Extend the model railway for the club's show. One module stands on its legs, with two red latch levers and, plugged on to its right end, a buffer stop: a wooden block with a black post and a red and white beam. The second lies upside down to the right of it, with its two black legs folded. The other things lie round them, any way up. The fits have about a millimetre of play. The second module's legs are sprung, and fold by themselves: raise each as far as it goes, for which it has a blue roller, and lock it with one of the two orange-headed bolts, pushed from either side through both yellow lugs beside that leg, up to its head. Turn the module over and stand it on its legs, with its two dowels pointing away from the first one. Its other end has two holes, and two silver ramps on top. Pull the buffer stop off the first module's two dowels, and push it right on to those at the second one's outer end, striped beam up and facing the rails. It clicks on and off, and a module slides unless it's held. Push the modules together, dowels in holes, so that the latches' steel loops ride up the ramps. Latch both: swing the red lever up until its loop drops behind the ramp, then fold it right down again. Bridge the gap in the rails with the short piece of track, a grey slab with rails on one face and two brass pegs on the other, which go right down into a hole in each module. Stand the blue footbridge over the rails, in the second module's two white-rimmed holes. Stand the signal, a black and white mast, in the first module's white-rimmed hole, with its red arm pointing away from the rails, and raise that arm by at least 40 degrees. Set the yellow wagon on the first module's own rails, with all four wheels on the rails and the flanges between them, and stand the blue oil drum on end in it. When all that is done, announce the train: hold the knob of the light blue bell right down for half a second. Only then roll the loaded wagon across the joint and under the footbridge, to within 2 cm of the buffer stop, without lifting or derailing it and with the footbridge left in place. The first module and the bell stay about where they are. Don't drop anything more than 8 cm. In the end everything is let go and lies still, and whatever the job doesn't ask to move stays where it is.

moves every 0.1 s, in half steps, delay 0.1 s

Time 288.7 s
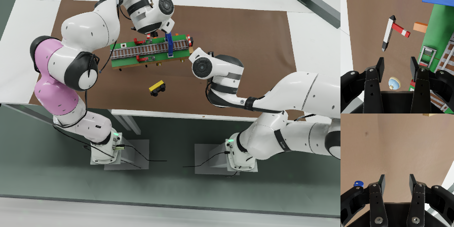C573 R561718374530582548498450586045e635630276 L475727445468584544522551417046e424635328

L476524600470508536500
L473526596468510534500
L473528592466512530500
L473532588466512528500
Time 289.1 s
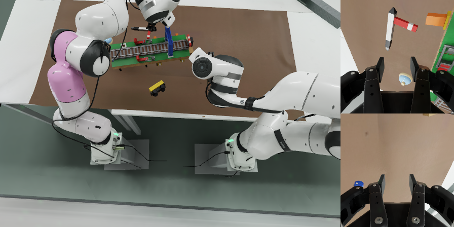C573 R561718374530582548498450586045e635630276 L472732456456584530508538408046e430645344

L475538584463512524500
L477546579461510522500
L480552569465508518500
L483554559473504512500
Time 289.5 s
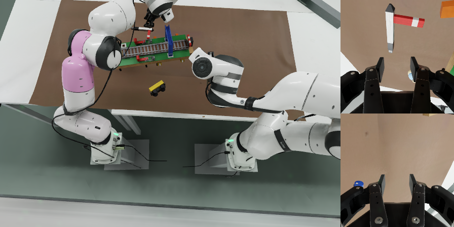C573 R561718374530582548498450586045e635630276 L468739464447583517495517402046e435659357

L487550549478502509500
L484536539484500507500
L486516531492498504500
L485508525496496502500
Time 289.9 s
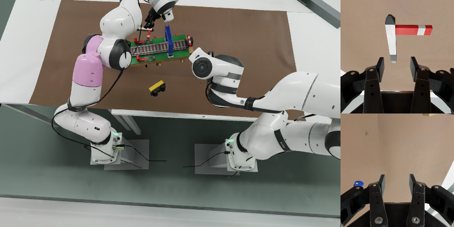C573 R561718374530582548498450586045e635630276 L468749469444582508489503401046e441674365

L483504519498494502500
L479504515500494504500
L479506515500492504500
L479508513500492502500
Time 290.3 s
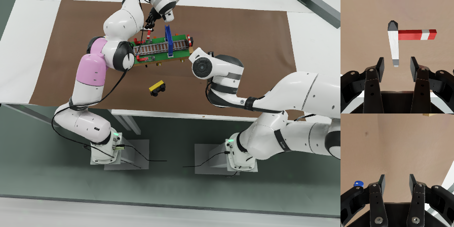C573 R561718374530582548498450586045e635630276 L468752471444582507488500401046e443679366

L479510513500492502500e499530512
L479508513500494502500
L479502513502494502500
L481496511502494502500
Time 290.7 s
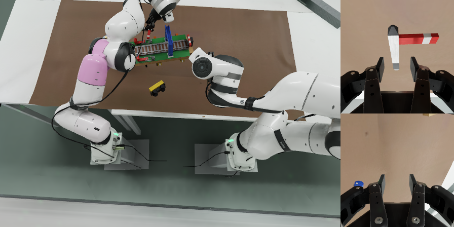C573 R561718374530582548498450586045e635630276 L468754471444582506488499401046e443682367

L481492511504492502500
L481490513504492502500
L481490511504492502500
L483492511504494502500
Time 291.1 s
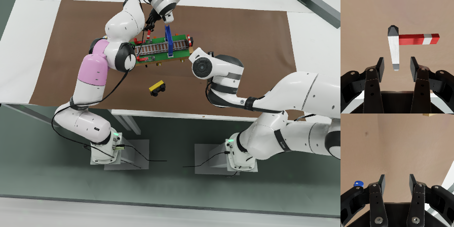C573 R561718374530582548498450586045e635630276 L468754471443582505489499401046e443683367

L484498509
L490500507
L494502502
hold
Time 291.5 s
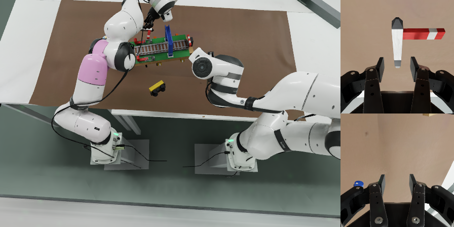C573 R561718374530582548498450586045e635630276 L465754473443582505491500400046e443684368

hold
hold
hold
hold
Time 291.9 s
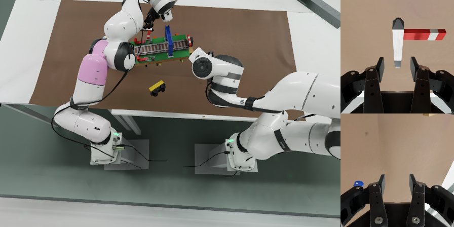C573 R561718374530582548498450586045e635630276 L465754473443582505491500400046e443684368

hold
L490512499
L484522501
L478530501
L476532503
L478530505
L482526505
